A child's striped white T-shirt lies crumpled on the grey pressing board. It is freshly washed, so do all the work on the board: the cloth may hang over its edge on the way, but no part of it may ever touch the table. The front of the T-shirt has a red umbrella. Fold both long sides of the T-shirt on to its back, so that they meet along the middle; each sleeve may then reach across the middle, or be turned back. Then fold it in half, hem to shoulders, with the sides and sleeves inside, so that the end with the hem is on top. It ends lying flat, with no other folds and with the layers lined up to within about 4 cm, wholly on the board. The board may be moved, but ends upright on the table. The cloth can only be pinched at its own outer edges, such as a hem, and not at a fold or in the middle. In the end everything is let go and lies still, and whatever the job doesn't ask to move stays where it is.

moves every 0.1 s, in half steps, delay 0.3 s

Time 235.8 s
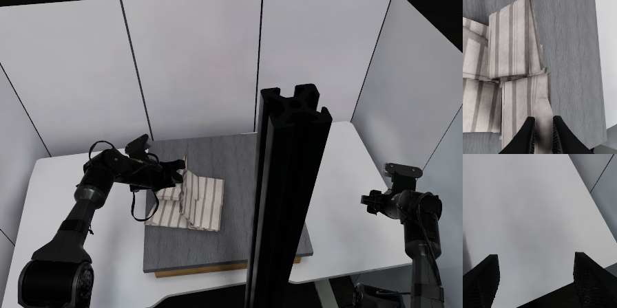C549 R593700384509581558598503480057 L464698397554573542581441501012

L474524508509504494490
L470536507509502494490
L478524508509502494490
L482514509509502494490
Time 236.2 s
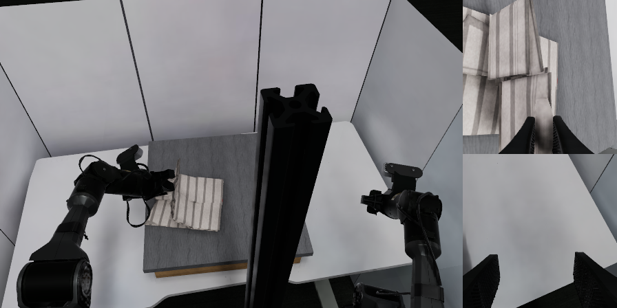C549 R593700384509581558598503480057 L458706397555572542579439500012

L486510510509502494490
L488508508507502495490
L490506508507502495490
L494500509507502497490
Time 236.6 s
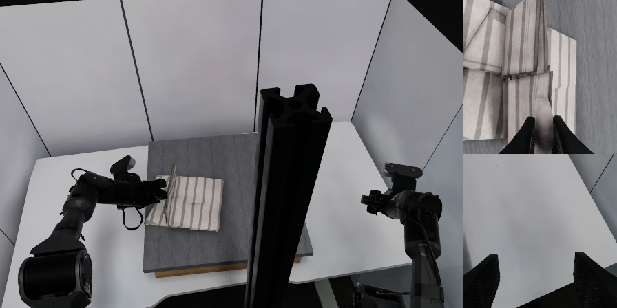C549 R593700384509581558598503480057 L453714397557570543577437500012

L496496509509502497490
L497494508509502497490
L497496508507502497490
L499494508507502497490
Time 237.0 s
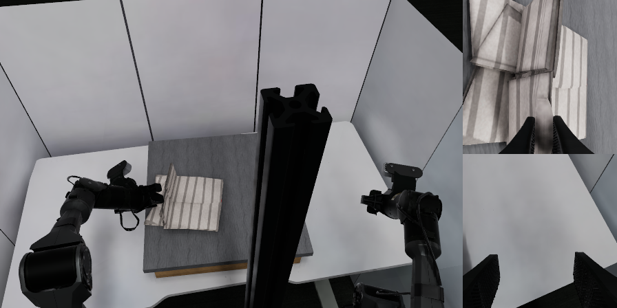C549 R593700384509581558598503480057 L451718397558569543577436500012

L499496508507502497490
L501492506505502497490
L503488507505502497490
L505486505505502497490
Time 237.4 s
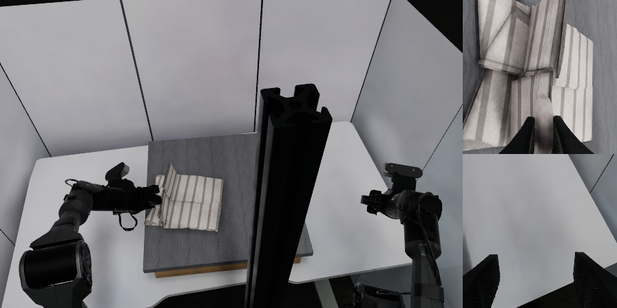C549 R593700384509581558598503480057 L449720398558569543576435500012

L507482505507502497490
L507482505506504499490
L509480506506504499490
L507480505506502499490
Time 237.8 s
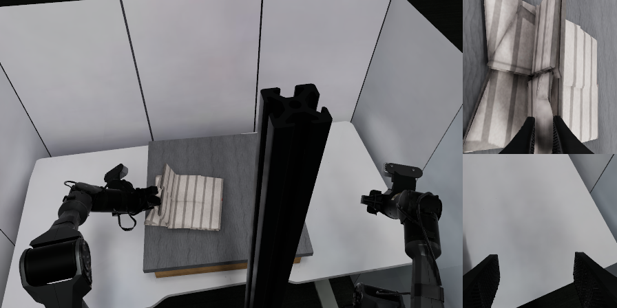C549 R593700384509581558598503480057 L448721398558569543576435501012

L507482505506502499490
L505484505
L504486503
L502488502
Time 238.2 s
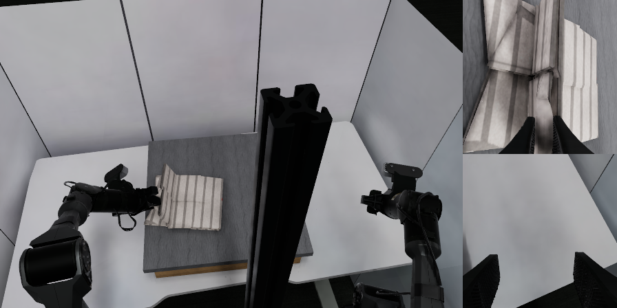C549 R593700384509581558598503480057 L448721398558568544576435500012

L502492500
L502496500
hold
hold
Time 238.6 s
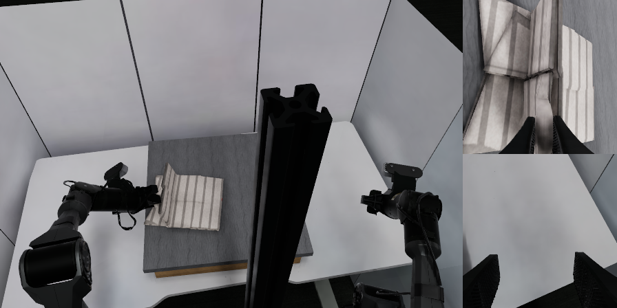C549 R593700384509581558598503480057 L449719398559567545576435499012

hold
hold
hold
hold
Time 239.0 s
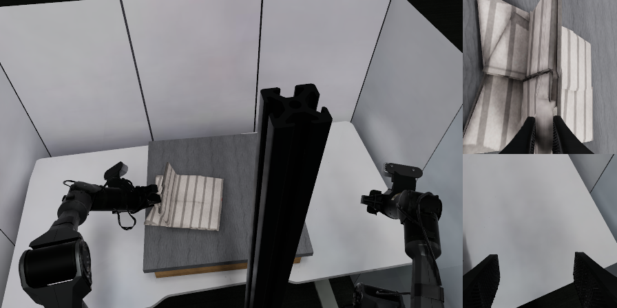C549 R593700384509581558598503480057 L449719398559567545576435498012

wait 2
L527468499500500502490
L553436499501500506490
L571416500501498508490
L573416501500498510490
L573420503501496508490
L572422505501494508490
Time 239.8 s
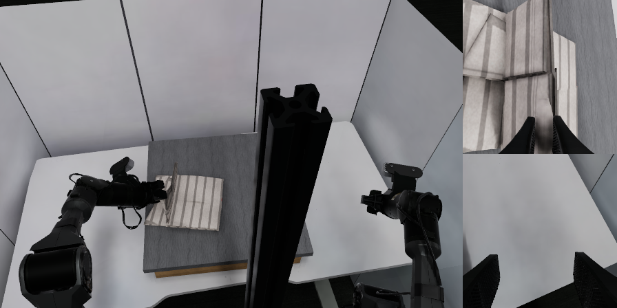C549 R593700384509581558598503480057 L457710398559568544577436496012

L576424505501494508490
L578424506501494508490
L582426506501494508490
L584432505501494508490
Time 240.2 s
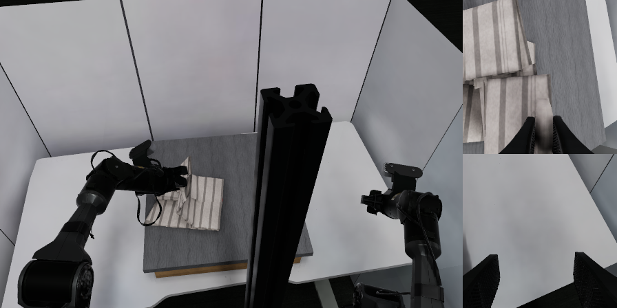C549 R593700384509581558598503480057 L472696398557570543579439495012

L580452506499494508490
L574466509497494508490
L563476511497494508490
L565482512497494508490
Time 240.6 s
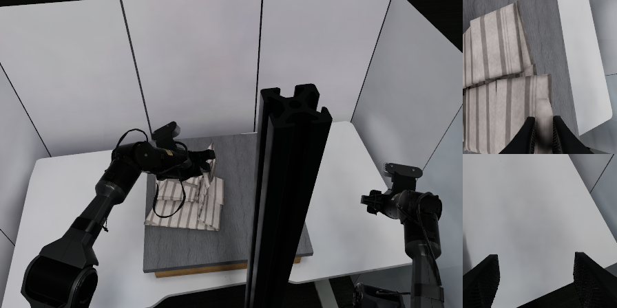C549 R593700384509581558598503480057 L487682398554571545581442494012

L567484512499496508490
L563488511501496506490
L541496511501496504490
L534500512
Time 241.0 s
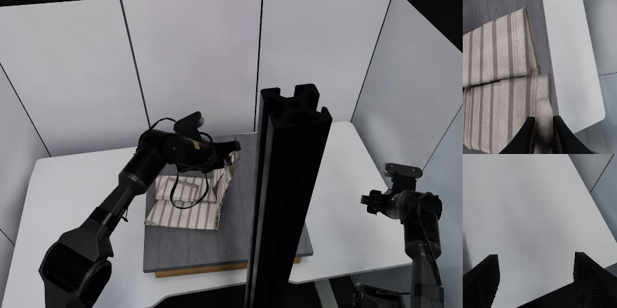C549 R593700384509581558598503480057 L500676398552573545583444495012

L534502514501496504490
L534502512
L530504511
L524504512
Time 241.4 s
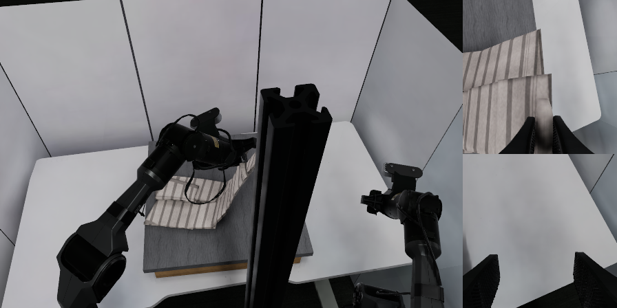C549 R593700384509581558598503480057 L508674398551574544584445495012

L520504514
L518504513502498502490
L516504513
L516504511
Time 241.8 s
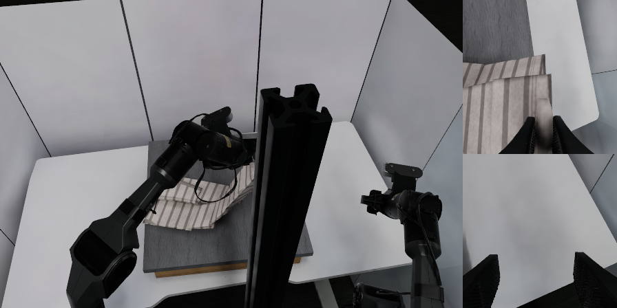C549 R593700384509581558598503480057 L512674398550574544584446495012

L514506513
L510506512
L504508513
L502508513
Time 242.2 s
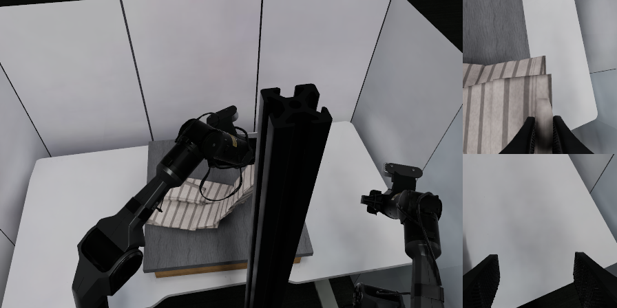C549 R593700384509581558598503480057 L515673398550575544584447494012

L502506513
L502506513
L502508513
L500506510
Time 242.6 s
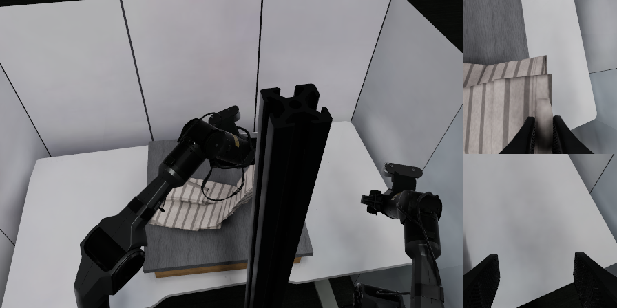C549 R593700384509581558598503480057 L515673398550575544584447495012

L501502508
L501500506
L501498504
hold
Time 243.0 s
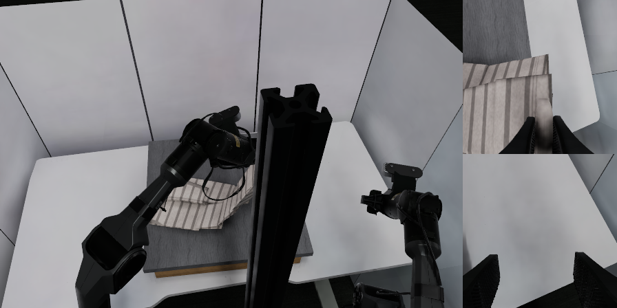C549 R593700384509581558598503480057 L515675399549575544585448495012

hold
hold
hold
hold
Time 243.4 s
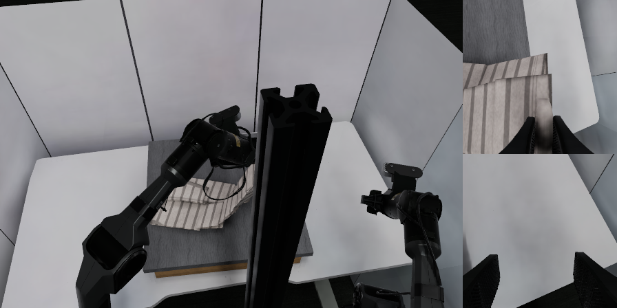C549 R593700384509581558598503480057 L516674399549575545585447495012

L526502505502502498490
L552504507505502497490
L546504504
L546504504503502496490
L544502504503500494490
L546500504503500494490
L532500502
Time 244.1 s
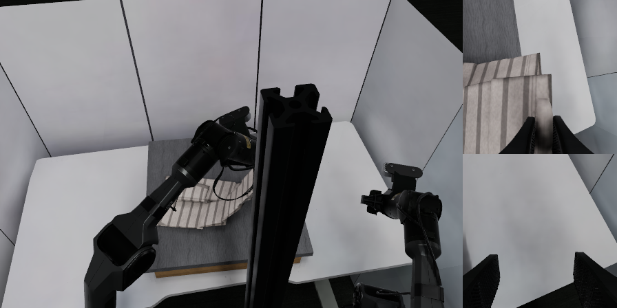C549 R593700384509581558598503480057 L523676400550573546584446494012

L526500501
L522498502503500496490
L522498500
L520500500
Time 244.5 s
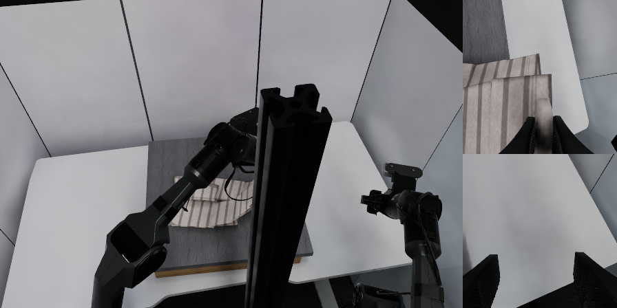C549 R593700384509581558598503480057 L529676401552571547583444493012

L520498500
L518500499500502498490
L517502497
L513502496
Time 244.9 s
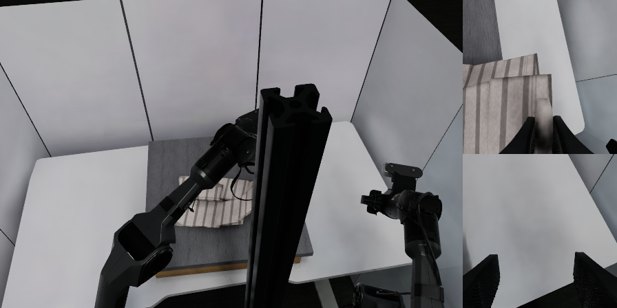C549 R593700384509581558598503480057 L533676402553570548582443492012

L509500495
L503502492
L499502494
L499502494
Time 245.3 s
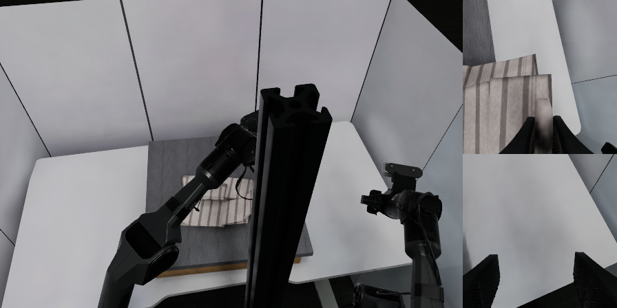C549 R593700384509581558598503480057 L535677403554569548581442492012

L499502494
L499500494
L501500496
hold
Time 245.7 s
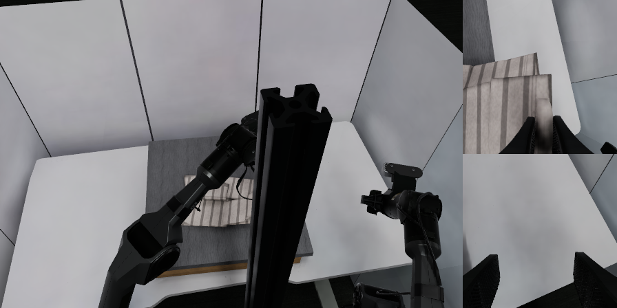C549 R593700384509581558598503480057 L535677403554570548582443492012

hold
hold
hold
hold
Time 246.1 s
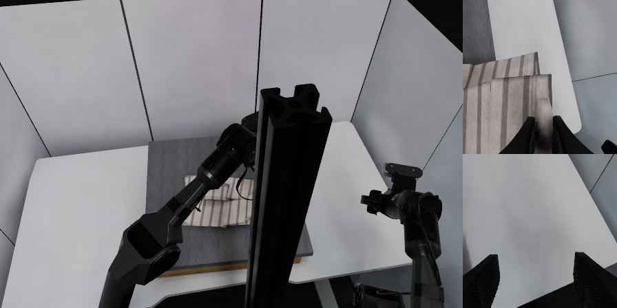C549 R593700384509581558598503480057 L535677402554570547582443492012

L470496497
L440492493498498498490
L418486496497498495490
L435480503499496492490
L435480503501498492490
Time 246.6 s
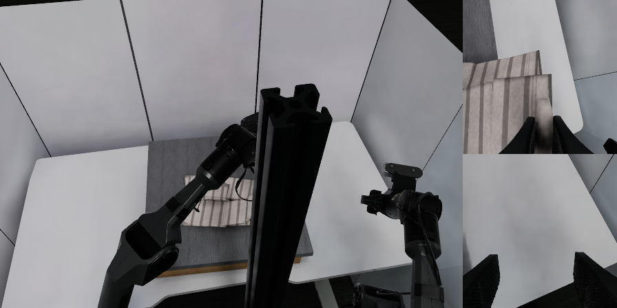C549 R593700384509581558598503480057 L532678400552572546583444492012

L427486499499498492490
L416488495499498494490
L437488499499498494490
L437494501501498494490
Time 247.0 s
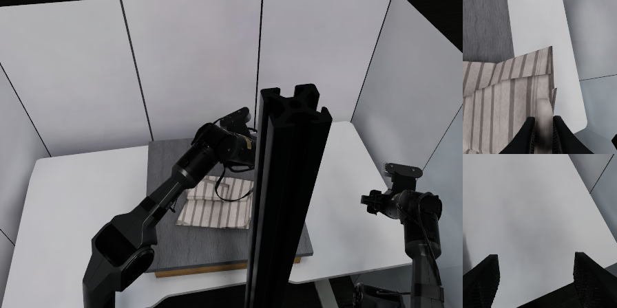C549 R593700384509581558598503480057 L520676400554571546581442494012

L429504502499498494490
L418510502499498494490
L438504503501498494490
L443512502501498494490
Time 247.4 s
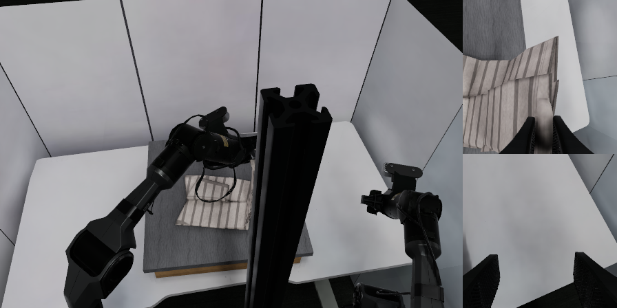C549 R593700384509581558598503480057 L509675400555570545580440496012

L438524503
L429536502
L426546505
L432552504503498494490
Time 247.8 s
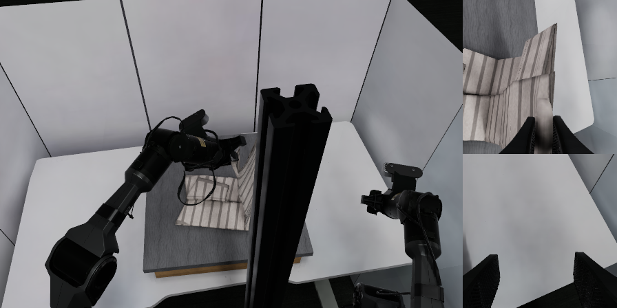C549 R593700384509581558598503480057 L498678400555570545579439498012

L438556503503498494490
L457538503503498494490
L461540503
L457550504
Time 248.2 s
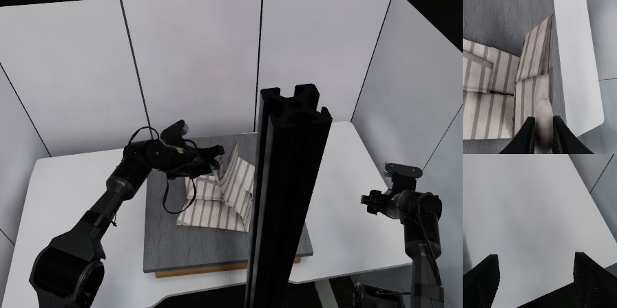C549 R593700384509581558598503480057 L488686400556570545578438498012

L453564502
L463546504
L465546502501496496490
L459554503
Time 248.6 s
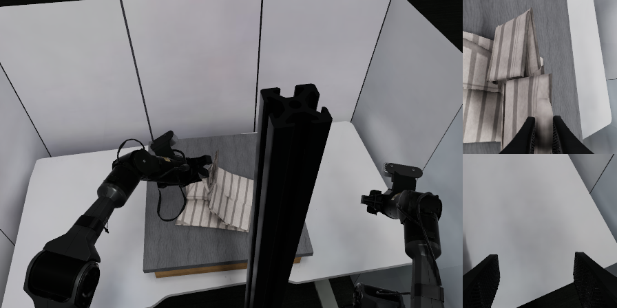C549 R593700384509581558598503480057 L480697401557569545577437498012

L455564502
L463552502
L469548503
L471548503
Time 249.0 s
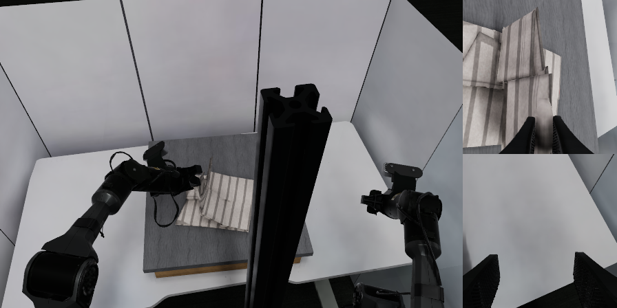C549 R593700384509581558598503480057 L474704400558568546577436498012

L473548501496498499490
L475542502
L478536500
L482532499
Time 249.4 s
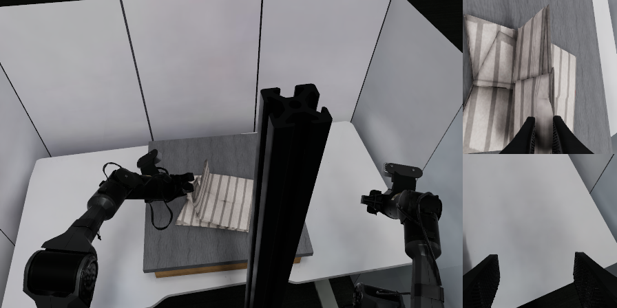C549 R593700384509581558598503480057 L470711401558567546577436497012

L484528499496496497490
L484528499496496497490
L484528499496496497490
L484528497
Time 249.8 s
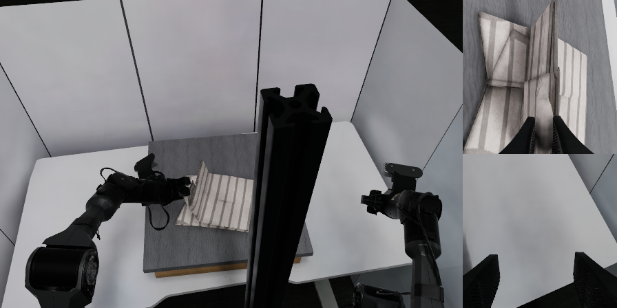C549 R593700384509581558598503480057 L469714401558567546577436497012

L486522498
L488518498
L491514496
L492512497
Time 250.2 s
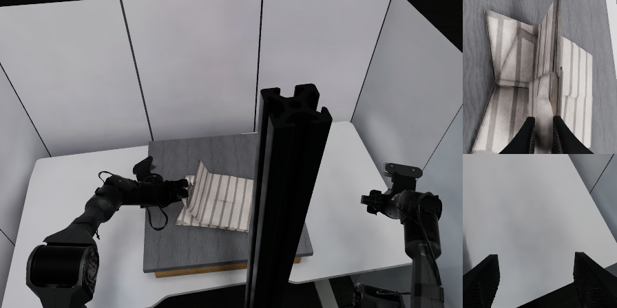C549 R593700384509581558598503480057 L467717401558567546576435498012

L492512497
L492512497496496497490
L494510497
L498508498
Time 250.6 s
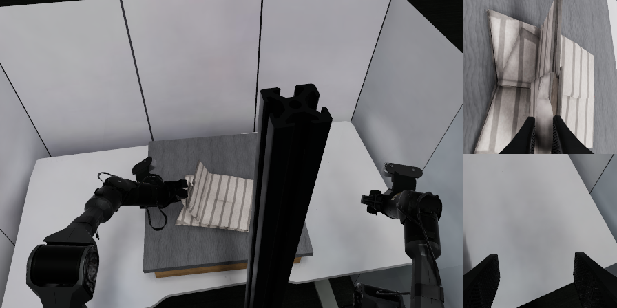C549 R593700384509581558598503480057 L467717401558567546576435498012

L500504500
hold
hold
hold
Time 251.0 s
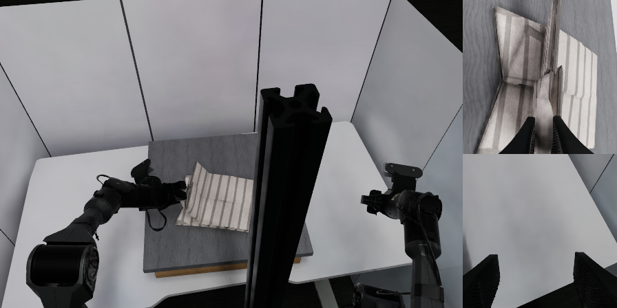C549 R593700384509581558598503480057 L466718401558567546576435500012

hold
L500500500500500500515
L500500500500500500515
L500500500500500500511
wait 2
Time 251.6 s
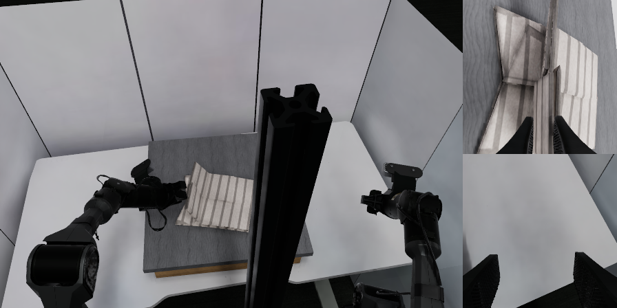C549 R593700384509581558598503480057 L466718401558567546576435500025

hold
L472478477499500508500
L443456453500498514500
L428452438500496520513
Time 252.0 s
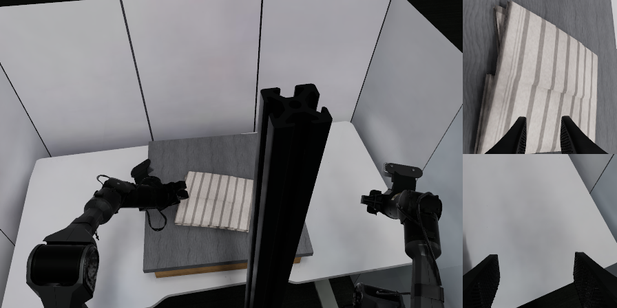C549 R593700384509581558598503480057 L466718401558567546576435500025

L429462431500498524513
L437472434499496526507
L436480436497494528510
L434484438497492530509
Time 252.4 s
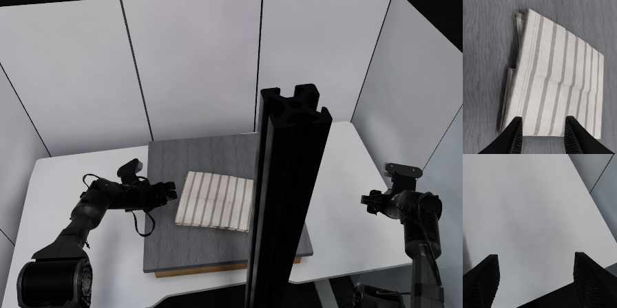C549 R593700384509581558598503480057 L457713396552571548580440502034

L434488438497492528505
L432490437499488530509
L430488437499486530509
L435490442499486528500
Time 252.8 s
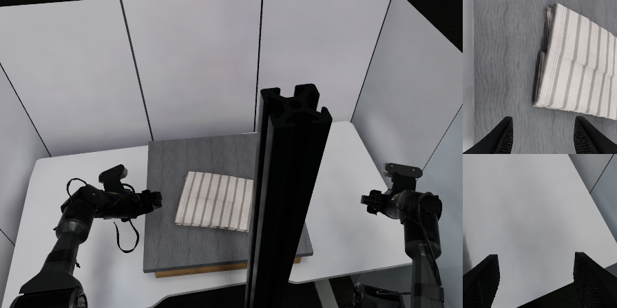C549 R593700384509581558598503480057 L445709385537579549589454505047

L433490441499484528505
L432490439499482530500
L437490442497484528500
L435490442497482528500
